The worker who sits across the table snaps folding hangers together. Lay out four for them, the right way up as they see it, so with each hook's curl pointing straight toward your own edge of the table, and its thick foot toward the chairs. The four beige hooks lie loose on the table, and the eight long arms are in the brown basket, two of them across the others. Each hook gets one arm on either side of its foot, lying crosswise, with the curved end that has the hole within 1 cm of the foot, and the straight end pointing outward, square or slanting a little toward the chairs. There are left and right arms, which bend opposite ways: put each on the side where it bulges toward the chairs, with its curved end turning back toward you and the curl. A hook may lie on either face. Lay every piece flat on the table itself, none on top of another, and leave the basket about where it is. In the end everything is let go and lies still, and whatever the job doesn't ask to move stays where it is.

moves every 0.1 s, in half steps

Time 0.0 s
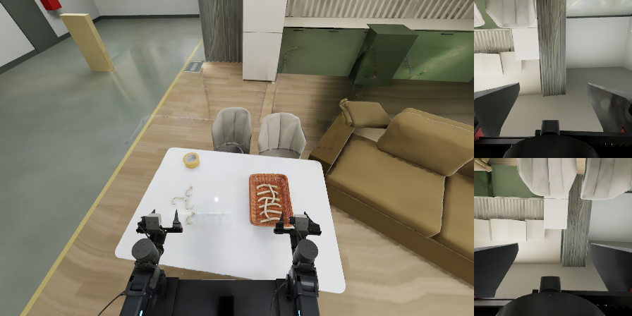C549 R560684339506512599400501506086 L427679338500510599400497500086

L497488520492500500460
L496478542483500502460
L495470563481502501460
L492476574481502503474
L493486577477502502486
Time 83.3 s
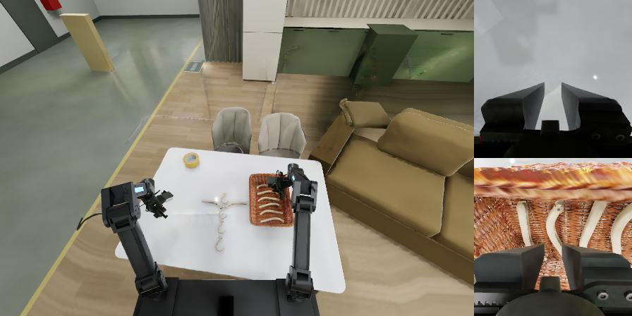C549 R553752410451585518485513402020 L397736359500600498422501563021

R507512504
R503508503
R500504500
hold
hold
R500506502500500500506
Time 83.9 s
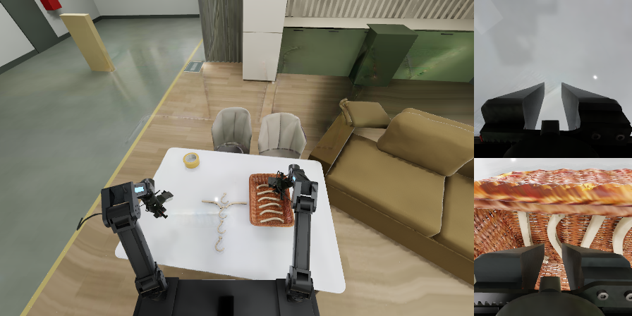C549 R554753410450585519485513402021 L397736359500600498422501563021

R500512502500500500506
R500518502
R500518502
R499518504
R499516504
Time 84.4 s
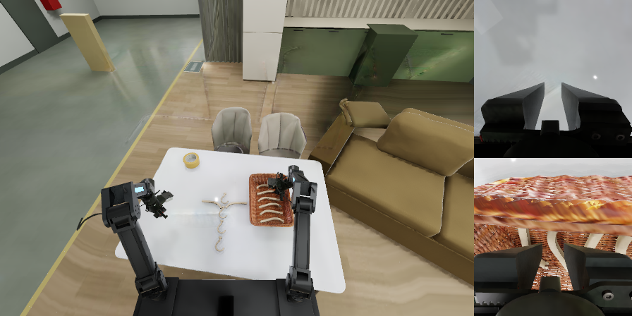C549 R554757411450585519485514402026 L397736359500600498422501563021

R499518504
R499518504
R500518502
R498516501500498502500
R499516504
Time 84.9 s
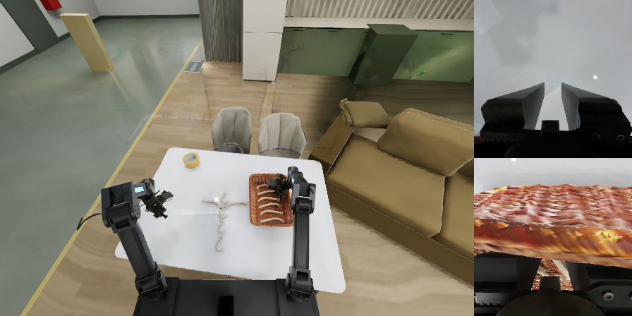C549 R554760412450584520485514402026 L397736359500600498422501563021

R498516501
R501514496
R500500500500500500500
hold
hold
hold
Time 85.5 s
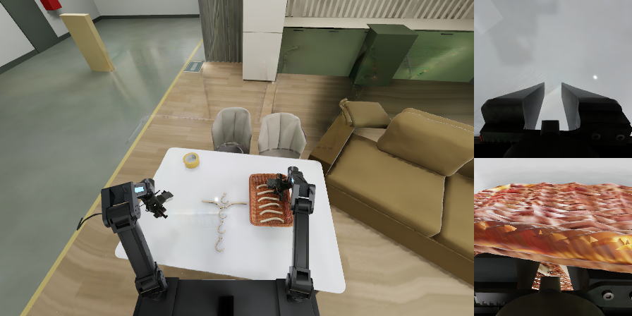C549 R554760413448583520486515402026 L397736359500600498422501563021

R500502500500500500475
R500502500500500500475
R500502498500500500487
R500502498500500500490
R500500500500500500490
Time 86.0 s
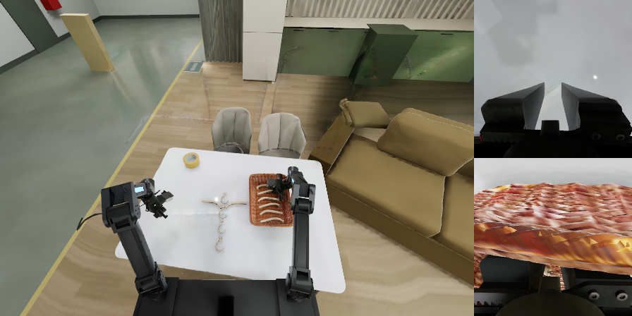C549 R554760413448583520485515402012 L397736359500600498422501563021

R500500500498500500490
R500472500
R500442498500502500490
R483408502500508498490
R467388510502512499490
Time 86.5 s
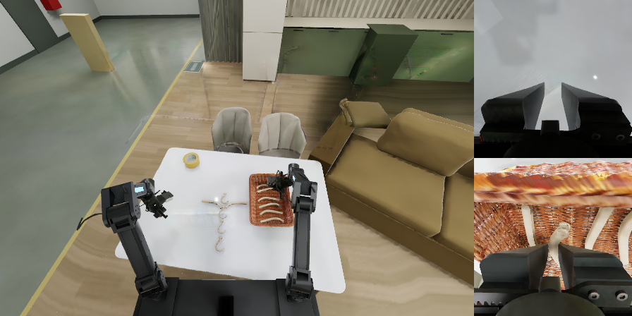C549 R552750412449584520483514402012 L397736359500600498422501563021

R442418510502512500490
R430452507500512500490
R429474503498512500490
R457480506500508500490
R456482512504508501490
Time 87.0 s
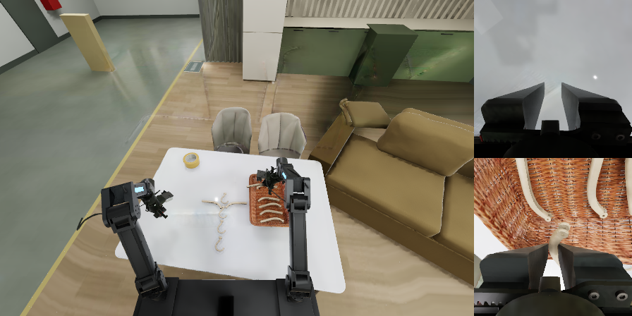C549 R537741412450584522478512403012 L397736359500600498422501563021

R448488512502512499490
R427486511502512499490
R442484510504506501490
R450488510504508501490
R450492512502512499490
